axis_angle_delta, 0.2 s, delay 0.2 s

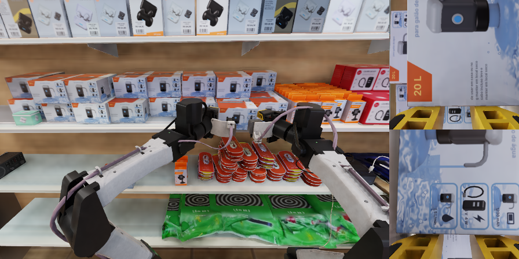R 316 -151 338, 88 47 2, -2 0 100, 22. L 315 6 349, 88 -48 1, 2 1 -100, 22. Camera -318 74 568, 92 1 -39, 1 -100 0

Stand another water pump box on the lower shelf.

right position: -1.7 2.0 0.2; rotation: 0.00 0.00 1.00 7.0; gripper: 2.1
left position: -2.0 -2.0 -1.5; rotation: 0.25 0.12 -0.96 6.6; gripper: 2.1
